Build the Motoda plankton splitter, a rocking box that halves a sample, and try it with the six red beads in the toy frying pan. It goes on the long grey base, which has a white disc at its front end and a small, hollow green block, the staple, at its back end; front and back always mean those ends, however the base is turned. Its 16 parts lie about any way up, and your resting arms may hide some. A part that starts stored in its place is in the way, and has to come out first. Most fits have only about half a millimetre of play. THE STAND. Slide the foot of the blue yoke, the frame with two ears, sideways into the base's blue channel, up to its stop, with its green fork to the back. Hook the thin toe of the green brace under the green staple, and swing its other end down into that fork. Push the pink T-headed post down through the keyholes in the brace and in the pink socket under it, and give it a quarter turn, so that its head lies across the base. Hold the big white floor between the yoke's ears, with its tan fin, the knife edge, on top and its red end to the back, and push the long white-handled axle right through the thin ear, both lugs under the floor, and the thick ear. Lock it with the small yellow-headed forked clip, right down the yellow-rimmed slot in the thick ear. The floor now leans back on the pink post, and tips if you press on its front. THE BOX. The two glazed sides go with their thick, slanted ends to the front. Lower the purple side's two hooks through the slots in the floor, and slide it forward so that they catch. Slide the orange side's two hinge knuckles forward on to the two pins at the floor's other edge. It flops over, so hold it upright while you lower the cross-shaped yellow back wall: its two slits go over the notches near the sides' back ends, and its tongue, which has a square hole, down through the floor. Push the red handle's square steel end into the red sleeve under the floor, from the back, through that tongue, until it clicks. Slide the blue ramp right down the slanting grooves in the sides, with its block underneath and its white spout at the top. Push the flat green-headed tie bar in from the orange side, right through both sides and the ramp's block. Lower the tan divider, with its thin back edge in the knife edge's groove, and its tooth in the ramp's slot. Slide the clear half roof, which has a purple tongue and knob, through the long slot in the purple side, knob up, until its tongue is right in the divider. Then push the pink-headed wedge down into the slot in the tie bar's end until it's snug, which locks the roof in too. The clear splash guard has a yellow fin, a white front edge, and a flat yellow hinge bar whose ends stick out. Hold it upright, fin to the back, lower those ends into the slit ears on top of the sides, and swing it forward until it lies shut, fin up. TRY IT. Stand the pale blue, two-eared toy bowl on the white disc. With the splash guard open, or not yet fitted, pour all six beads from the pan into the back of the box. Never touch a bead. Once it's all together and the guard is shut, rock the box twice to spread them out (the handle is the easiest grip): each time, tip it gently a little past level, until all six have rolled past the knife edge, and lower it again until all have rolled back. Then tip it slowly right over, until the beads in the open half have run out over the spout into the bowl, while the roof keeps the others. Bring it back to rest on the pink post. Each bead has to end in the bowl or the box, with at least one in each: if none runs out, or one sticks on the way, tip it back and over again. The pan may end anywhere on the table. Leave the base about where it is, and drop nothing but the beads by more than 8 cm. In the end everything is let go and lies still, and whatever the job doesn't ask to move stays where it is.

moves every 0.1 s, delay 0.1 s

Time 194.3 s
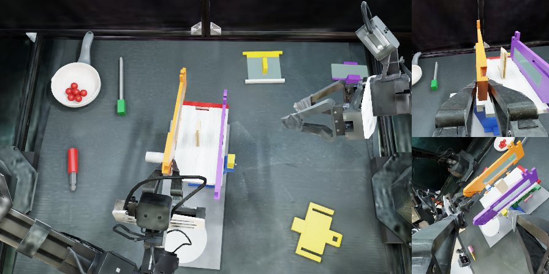C570 R529635306412545515542559569058 L481671299510517598600500490010

R523523483539476493500 L497504496
R519521487533480493500 L497500498
R516521488527483494500 L497500499
R511519491519487495500 L497500499
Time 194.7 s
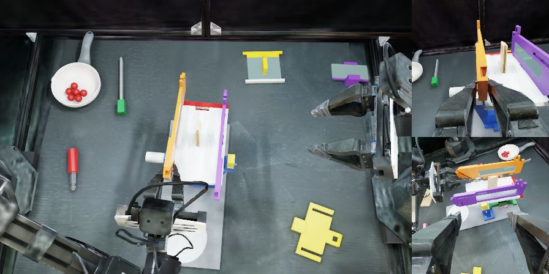C570 R537639301411545512521516597058 L481673298509517598600501491010

R508516493513491495500 L497500499
R504513495506495496500 L497500499
R501512495501497497500 L498499499
R500511497499499497500 L498499499
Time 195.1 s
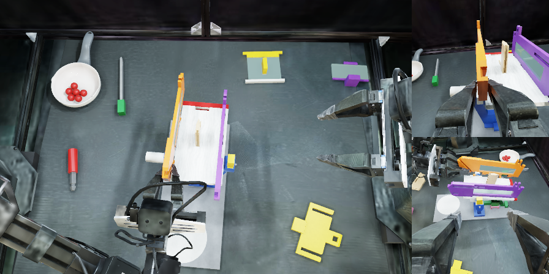C570 R540640300411545510511499599058 L480673298508517598600500492010

R499511498498500497500
R499510498498500497500
R499510497498500497500
R499509498
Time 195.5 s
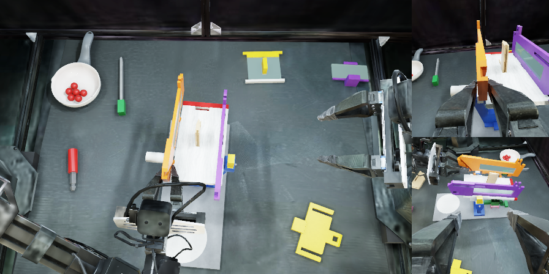C570 R540641299412545510511499599058 L480673298508517598600500492010

R499506498
R500504500
hold
hold
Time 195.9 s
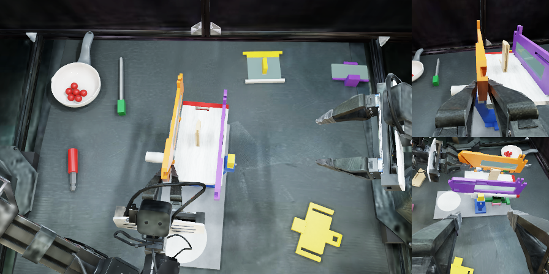C570 R540643299412547510511499599058 L480673298508517598600500492010

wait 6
L500504498501500500491
L499508496503500500491
L500510494
L501514494
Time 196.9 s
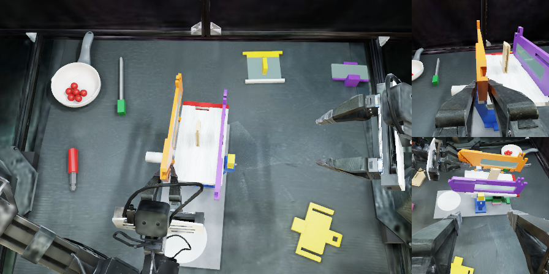C570 R540643299412547510511500599058 L479673298508516598600498492010

L502511495
L502508497
L501506498
L501506498
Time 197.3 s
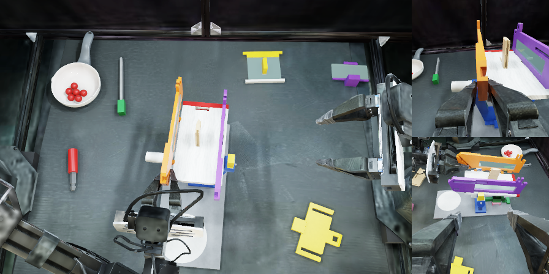C570 R540643299412547510511500599058 L479675297508515599600499492010

L502505498
L502504498
L502502499
hold
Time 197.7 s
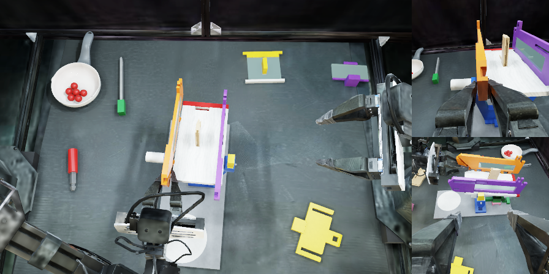C570 R540643299412547510511500599058 L480676296508514599600500492010

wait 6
L500501500
hold
hold
hold
hold
L500500498
L499500497500500501491
L499500495
L499499494
L499499491
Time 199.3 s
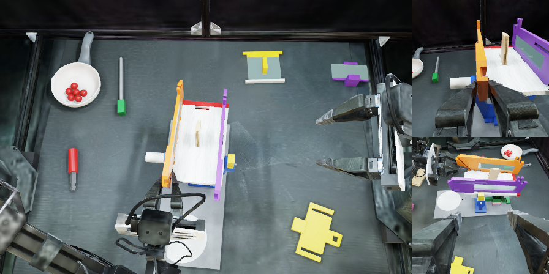C570 R540643299412547510511500599058 L480676296508514599600500492010

L499498490
L498498489
L498498489
L498498488500502502492
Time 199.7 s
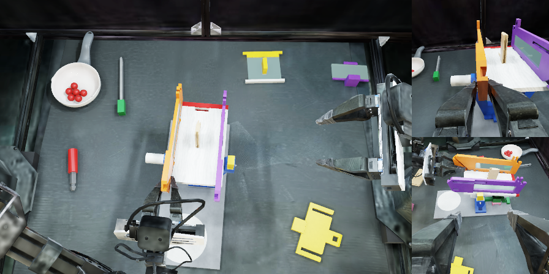C570 R540643299412547510511500599058 L480676293508514599600500492010

L499498486500503501492
L499499489
L499499490
L500499495
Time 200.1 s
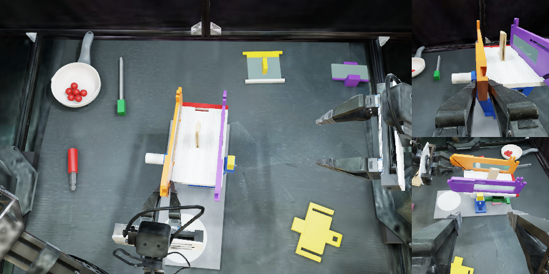C570 R540643299412547510511500599058 L479676291509514599600500491010

L500499501500500499492
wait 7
R501497503504498498500
R502495505508496496500
R506503505516490490500
R509513502521484483500
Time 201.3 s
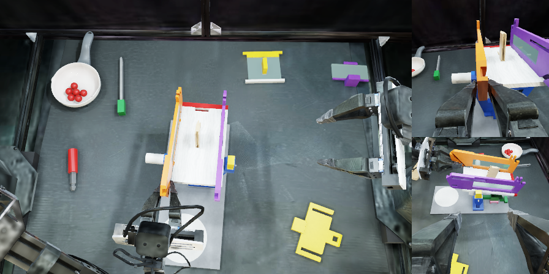C570 R541644299414551509506492600058 L479676291508514599600500491010

R513524498526476477500
R514529496528470474500
R513532492527464474487
R511533489525461474487
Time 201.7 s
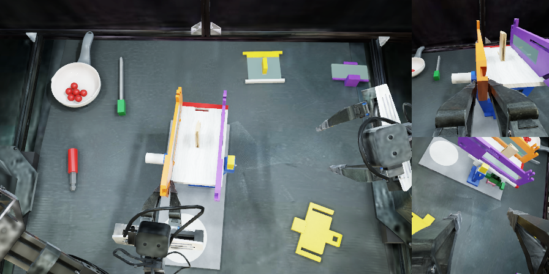C570 R545653299430571503468464587056 L479676292509514599600500491010

R507532489521459474492
R505532488519457475500
R502533488516456476500
R499533487513454477500
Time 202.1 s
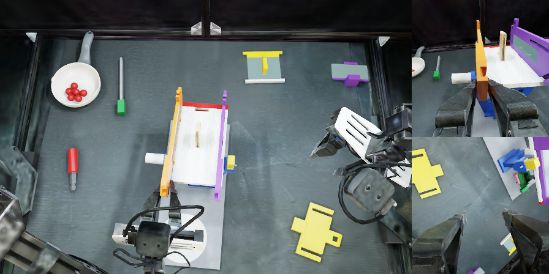C570 R548666296458590495419465546046 L479676292509514599600500491010

R495534486509452478500
R493534486506452478500
R490534485502451479500
R488534484499451480500
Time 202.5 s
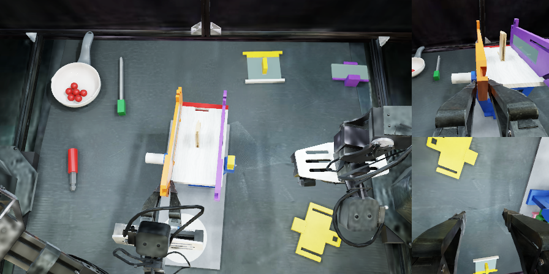C570 R546680291490599489402489487046 L479676292509514599600500491010

R485534483494451481500
R484535482491452481500
R484534482488455482500
R485533481487458483500
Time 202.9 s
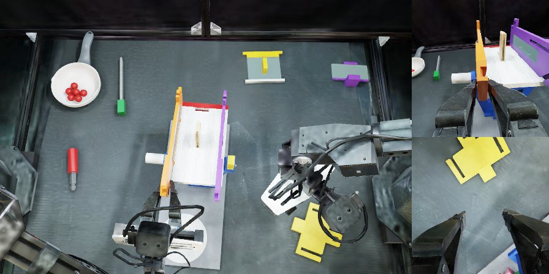C570 R541694286522596485427506432046 L479676292509514599600500491010

R490531483487466487500
R495530484488473490500
R506524487492484493500
R515519490495492494500
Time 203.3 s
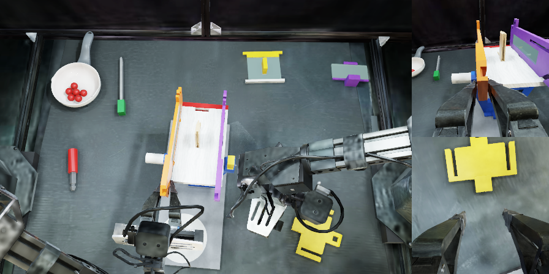C570 R538707281543589483459503409046 L479676292509514599600500491010

R514509493498496497500
R511502496
R507497497
R505496497
